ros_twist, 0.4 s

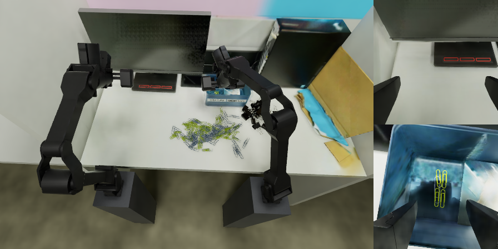R 458 -115 100, 41 5 -91, 13 -99 0, 50. L 353 313 263, 74 2 -67, 1 -100 -2, 86. Camera -181 14 830, 51 2 -86, 4 -100 0

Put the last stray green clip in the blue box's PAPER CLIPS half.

right_twist: {linear: {x: -0.168, y: -0.025, z: 0.135}, angular: {x: 0.03, y: -0.33, z: -0.05}}
right_gripper: {position: 0.085}
left_twist: {linear: {x: 0.000, y: 0.000, z: 0.000}, angular: {x: 0.00, y: 0.00, z: 0.00}}
left_gripper: {position: 0.086}
